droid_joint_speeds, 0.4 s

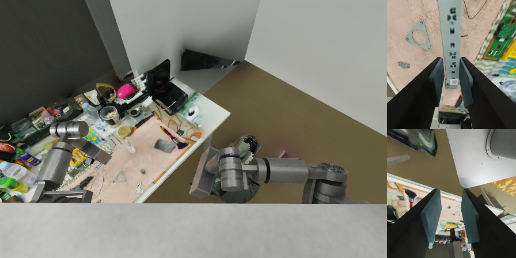R joints 136 -98 1 83 41 -74 18, 305 -10 185, 9 29 -95, -95 31 1, 25. L joints -107 -97 88 -76 2 86 -150, 436 406 98, 12 -10 -99, 50 87 -3, 19. Torso joints 12. Base. Camera 72 1 875, 56 0 -83, 0 -100 1

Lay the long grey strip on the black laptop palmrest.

[0.00, 0.00, 0.00, 0.00, 0.00, 0.00, 0.00, 0.68, 0.07, 0.05, -0.91, -0.25, 0.09, 0.03, -0.12, 0.81, 0.000, 0.000, 0.000, 0.000]
